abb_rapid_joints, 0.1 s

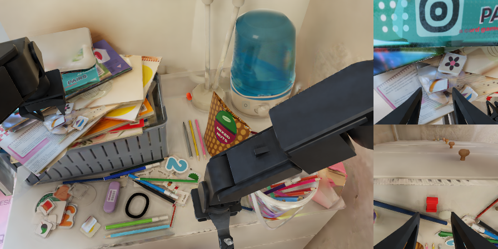R joints 90 175 -49 -90 9 48 3, 416 -32 38, 17 1 -99, -1 100 1, 43. L joints 97 -34 -106 62 110 36 -71, 605 293 248, 12 -2 -99, 18 -98 5, 42. Camera 114 82 765, 62 -11 -78, -17 -98 0
T_ROB_R: MoveAbsJ [89.7,175.3,-48.6,-89.5,8.7,47.8,2.8], vmax, fine, tool0;
T_ROB_R: g_MoveTo 42.6;
T_ROB_L: MoveAbsJ [96.6,-33.5,-106.4,61.6,110.3,35.8,-71.0], vmax, fine, tool0;
T_ROB_L: g_MoveTo 41.9;

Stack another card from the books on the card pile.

T_ROB_R: MoveAbsJ [89.7,175.9,-46.6,-88.4,8.7,46.2,2.8], vmax, fine, tool0;
T_ROB_R: g_MoveTo 42.7;
T_ROB_L: MoveAbsJ [95.8,-33.6,-106.2,62.1,110.6,36.9,-70.1], vmax, fine, tool0;
T_ROB_L: g_MoveTo 42.9;
